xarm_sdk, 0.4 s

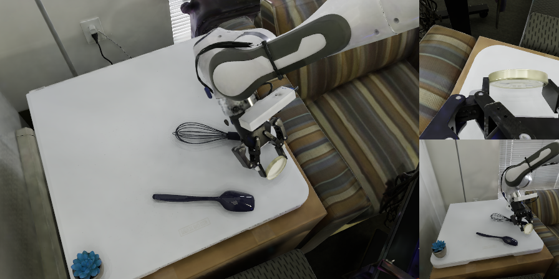R 500 41 57, -71 22 -67, 28 96 2, 65. Camera 428 435 875, 26 -40 -88, -84 -54 0
arm.set_servo_cartesian([499.7, 41.2, 57.1, 178.4, -48.3, 164.7])
arm.set_gripper_position(633)

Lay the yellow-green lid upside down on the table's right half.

arm.set_servo_cartesian([490.8, 35.3, 41.1, 180.0, -58.4, 164.8])
arm.set_gripper_position(243)
